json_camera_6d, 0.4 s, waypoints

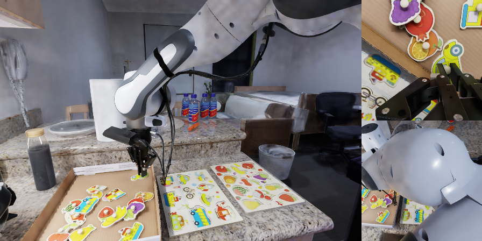R -137 183 627, -1 97 24, -80 -15 58, 12. Camera 413, 0 -97 -25
{"arm": {"position": [-0.137, 0.183, 0.627], "rotation": [-0.600, 0.186, -0.778, -0.800, -0.146, 0.582], "gripper": 0.012}}

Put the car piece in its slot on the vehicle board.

{"arm": {"position": [-0.034, 0.175, 0.678], "rotation": [-0.207, 0.237, -0.949, -0.978, -0.032, 0.205], "gripper": 0.000}}
